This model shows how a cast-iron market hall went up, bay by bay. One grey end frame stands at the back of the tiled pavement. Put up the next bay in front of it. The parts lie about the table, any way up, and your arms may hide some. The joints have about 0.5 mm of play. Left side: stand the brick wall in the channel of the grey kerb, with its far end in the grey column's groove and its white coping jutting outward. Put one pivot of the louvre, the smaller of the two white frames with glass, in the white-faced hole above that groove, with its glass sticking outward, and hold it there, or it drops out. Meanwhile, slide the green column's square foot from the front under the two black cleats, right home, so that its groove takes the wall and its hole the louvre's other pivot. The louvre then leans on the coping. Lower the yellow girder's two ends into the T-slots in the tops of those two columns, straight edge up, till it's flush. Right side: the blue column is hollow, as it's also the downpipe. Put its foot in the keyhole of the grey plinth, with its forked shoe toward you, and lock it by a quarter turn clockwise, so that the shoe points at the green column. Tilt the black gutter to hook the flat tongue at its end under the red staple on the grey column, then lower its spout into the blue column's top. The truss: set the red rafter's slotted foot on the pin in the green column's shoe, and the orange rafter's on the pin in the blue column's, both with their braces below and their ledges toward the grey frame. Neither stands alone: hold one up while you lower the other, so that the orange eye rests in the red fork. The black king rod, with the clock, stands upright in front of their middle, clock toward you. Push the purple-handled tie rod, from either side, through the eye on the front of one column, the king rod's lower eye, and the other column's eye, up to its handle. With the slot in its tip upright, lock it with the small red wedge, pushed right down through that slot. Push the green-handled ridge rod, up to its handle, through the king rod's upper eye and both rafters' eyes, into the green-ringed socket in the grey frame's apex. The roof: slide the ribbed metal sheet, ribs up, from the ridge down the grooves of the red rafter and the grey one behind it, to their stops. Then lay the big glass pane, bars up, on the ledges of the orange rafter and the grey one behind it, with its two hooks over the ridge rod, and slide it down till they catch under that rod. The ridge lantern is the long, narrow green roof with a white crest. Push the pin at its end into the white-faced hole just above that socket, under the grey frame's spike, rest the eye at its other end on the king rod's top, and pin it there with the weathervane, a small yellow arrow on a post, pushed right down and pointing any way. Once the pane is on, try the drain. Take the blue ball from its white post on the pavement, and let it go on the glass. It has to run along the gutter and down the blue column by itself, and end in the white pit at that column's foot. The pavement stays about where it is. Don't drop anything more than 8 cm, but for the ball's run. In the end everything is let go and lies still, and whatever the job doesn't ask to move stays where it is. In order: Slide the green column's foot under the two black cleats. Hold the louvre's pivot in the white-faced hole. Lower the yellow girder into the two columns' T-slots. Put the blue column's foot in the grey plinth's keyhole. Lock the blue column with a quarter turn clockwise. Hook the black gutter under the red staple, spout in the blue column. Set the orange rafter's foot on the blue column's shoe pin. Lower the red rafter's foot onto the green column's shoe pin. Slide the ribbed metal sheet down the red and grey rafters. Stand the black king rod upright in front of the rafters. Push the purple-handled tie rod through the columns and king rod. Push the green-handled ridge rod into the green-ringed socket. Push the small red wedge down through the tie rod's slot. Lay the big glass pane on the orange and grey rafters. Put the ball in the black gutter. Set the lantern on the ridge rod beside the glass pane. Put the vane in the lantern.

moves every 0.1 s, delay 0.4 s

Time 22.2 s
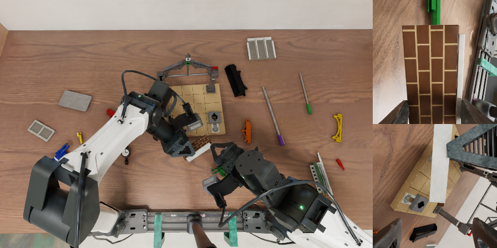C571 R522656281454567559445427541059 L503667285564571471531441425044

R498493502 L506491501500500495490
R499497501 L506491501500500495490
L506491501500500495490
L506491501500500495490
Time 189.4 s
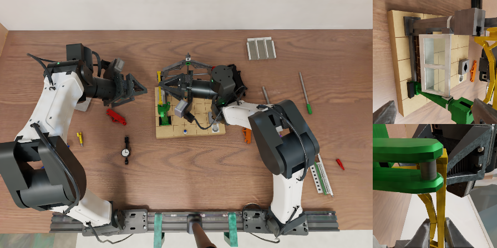C571 R479654333401499511502400506012 L462660328568570521571429506066

R501487499
R500487499
R500487499
R501487499
R501487499
R501487499
R501487499
R501487499
R500487499
R501488499
R500490499
R500492500
R500493500
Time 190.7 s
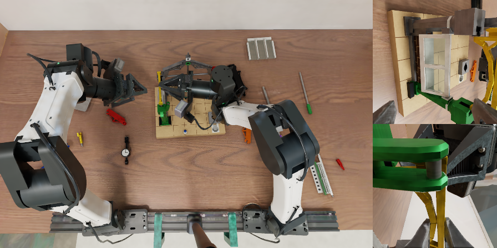C571 R479654333401499511502400505012 L462660328568570521571429506066

R500493500
R500493500
R500493500
R500493500
R500493500
R500493500
R500496500
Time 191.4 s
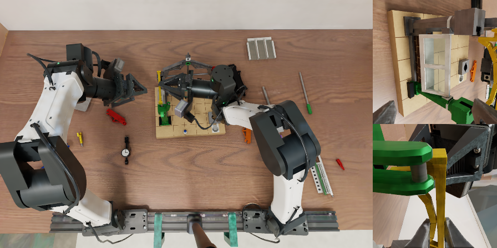C571 R479653333401499511502400505012 L462660328568570521571429506066

R500498500
hold
hold
R501502501
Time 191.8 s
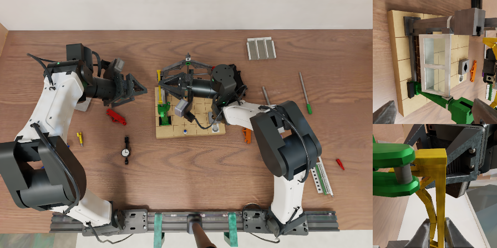C571 R479652333401498511503400506012 L462660328568570521571429506066

R501505502
R501506502
R501507502
R501508502
R501508502
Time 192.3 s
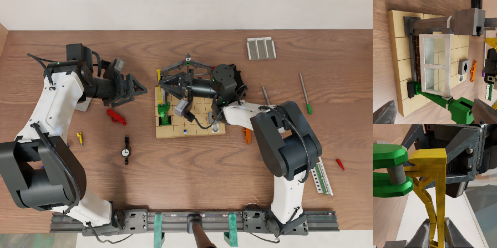C571 R479651333401497511503400504012 L462660328568570521571429506066

R501508502
R501508502
R501508502
R501508502
R501508502
R501508501
R500506501
R500503500
hold
